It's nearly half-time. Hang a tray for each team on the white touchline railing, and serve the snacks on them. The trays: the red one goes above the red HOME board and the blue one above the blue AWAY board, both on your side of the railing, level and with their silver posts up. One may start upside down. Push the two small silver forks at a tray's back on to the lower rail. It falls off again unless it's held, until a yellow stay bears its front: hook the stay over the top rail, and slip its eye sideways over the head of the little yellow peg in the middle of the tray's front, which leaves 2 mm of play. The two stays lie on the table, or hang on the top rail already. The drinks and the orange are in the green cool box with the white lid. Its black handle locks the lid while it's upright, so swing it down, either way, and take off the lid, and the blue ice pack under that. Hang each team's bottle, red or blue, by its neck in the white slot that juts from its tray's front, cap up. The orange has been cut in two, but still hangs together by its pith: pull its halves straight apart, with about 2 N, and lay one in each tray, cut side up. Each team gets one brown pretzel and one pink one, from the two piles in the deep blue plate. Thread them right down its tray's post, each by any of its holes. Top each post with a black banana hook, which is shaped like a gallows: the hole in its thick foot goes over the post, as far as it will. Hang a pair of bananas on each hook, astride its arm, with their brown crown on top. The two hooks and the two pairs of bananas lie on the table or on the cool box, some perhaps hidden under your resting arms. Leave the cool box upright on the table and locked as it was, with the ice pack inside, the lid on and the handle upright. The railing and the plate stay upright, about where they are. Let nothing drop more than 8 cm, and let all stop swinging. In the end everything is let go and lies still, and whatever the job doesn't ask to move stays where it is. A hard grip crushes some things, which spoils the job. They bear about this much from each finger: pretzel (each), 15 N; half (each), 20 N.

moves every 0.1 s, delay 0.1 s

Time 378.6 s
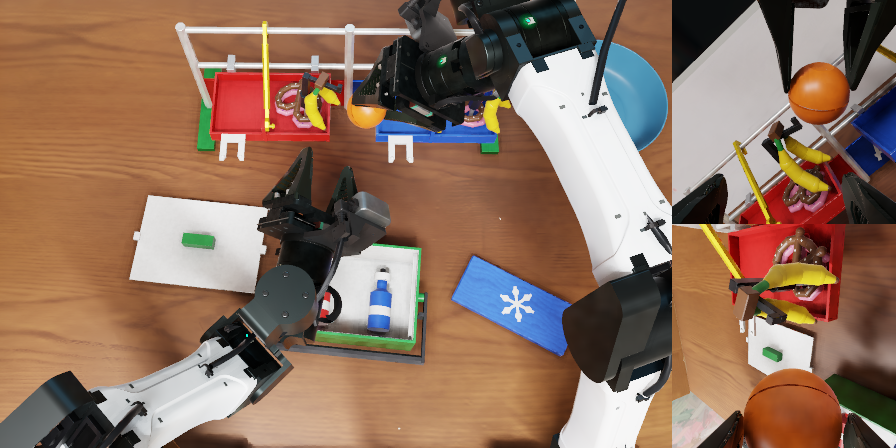C570 R508665347436576512576565498045 L499666332519497598574566488055

R495498499498500503500 L508495507503494501500
R495499500 L508494507502495500500
R496499499 L510494506502497500500
R498499500 L510493505502498499500
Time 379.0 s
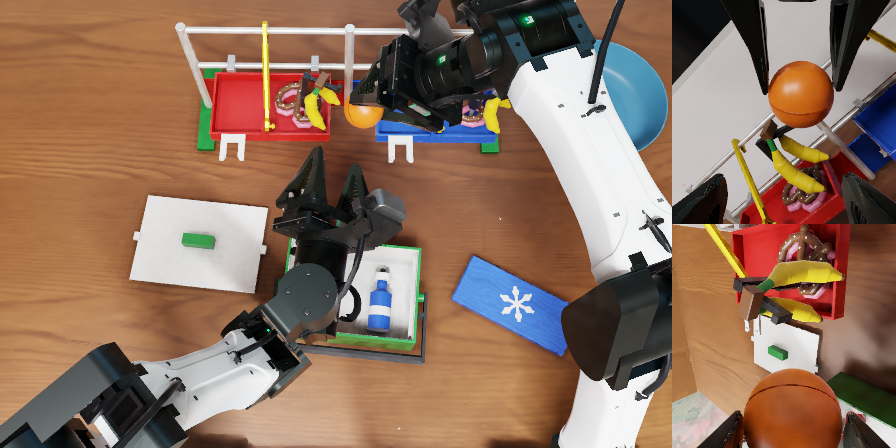C570 R508665347434575511575566496045 L502668334514496599573568492055

L510494505502498499500
L511494505502498499500
L510493504503499499500
L507492503
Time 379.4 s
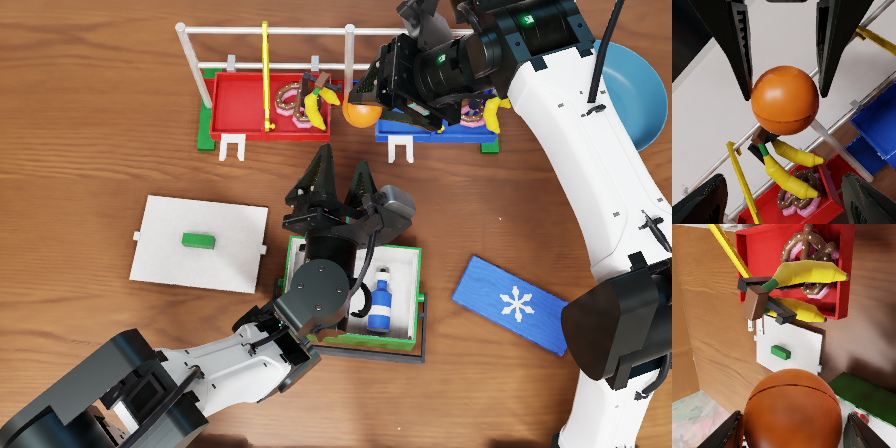C570 R507664347434574510574567497045 L504670335513496599572569493055

L505491502
L505490501
L505490501
L505490501
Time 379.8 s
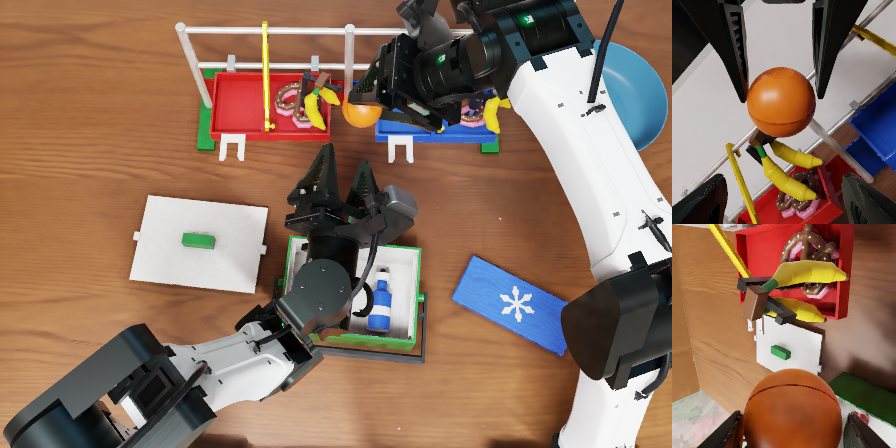C570 R507664347434574510574567497045 L504670336513496599572570494055

L504493501
L502496500
hold
hold
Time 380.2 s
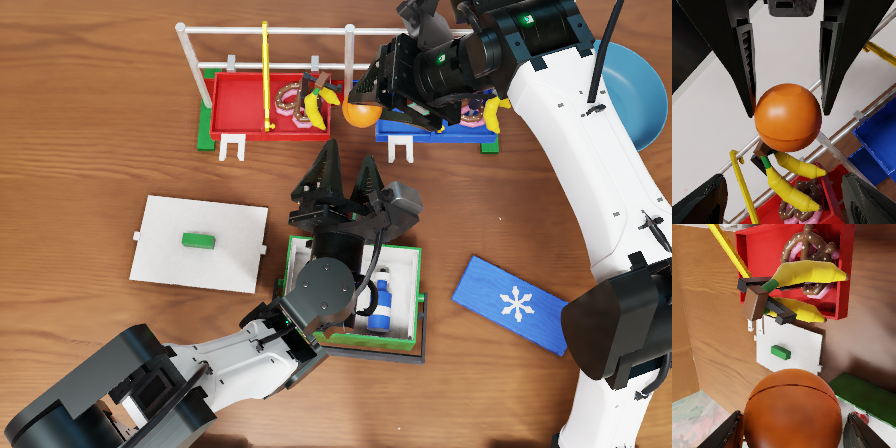C570 R507664347434574510574567497045 L505668336512494599573569495055

hold
L500500512
L499501521
L499502523
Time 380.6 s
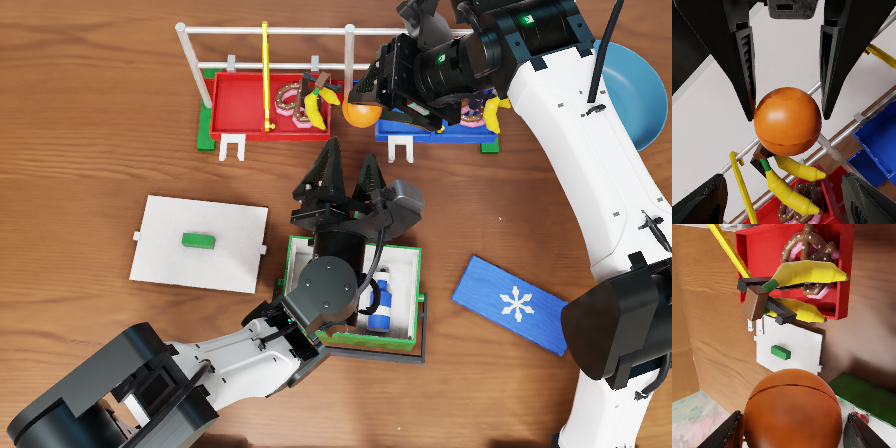C570 R507664347434574510574567497045 L505667337512493599573568496055

L499502521500500500500
L502501518
L502501515
L501501513
